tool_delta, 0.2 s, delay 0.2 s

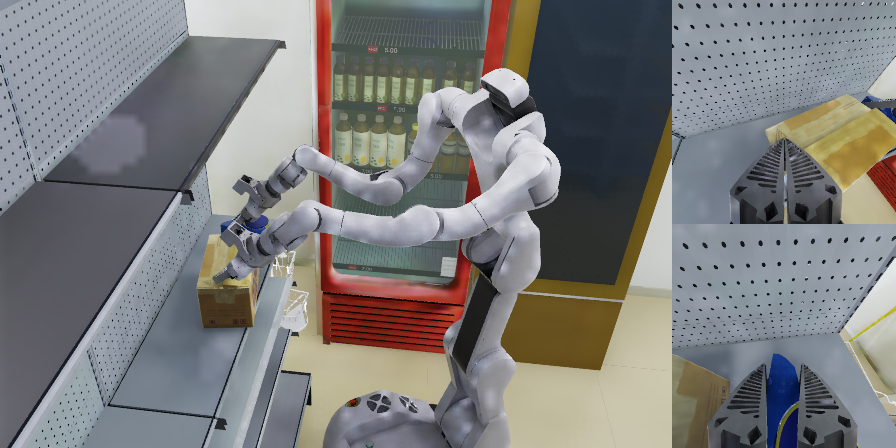R -354 1224 1765, -64 75 17, 26 1 97, 60. L -333 1143 1399, -63 71 31, 44 0 90, 0. Base. Camera 1315, 0 56 83, 100 0 0

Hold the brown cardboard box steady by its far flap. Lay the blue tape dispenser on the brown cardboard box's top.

R524468464517501486459 L500500500500500500500 B500500500
